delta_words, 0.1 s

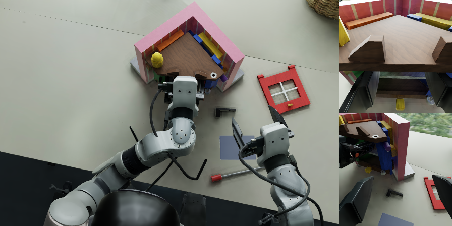R 180 766 194, -28 28 92, 96 -1 29, 80. L 40 786 308, 9 23 97, 100 0 -10, 55. Camera 936, 0 97 25, 100 0 0

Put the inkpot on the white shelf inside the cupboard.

R right 0 tipaway 0 open 1 L right 3 up 1 near 9 tipnear 1 cw 1 open 1
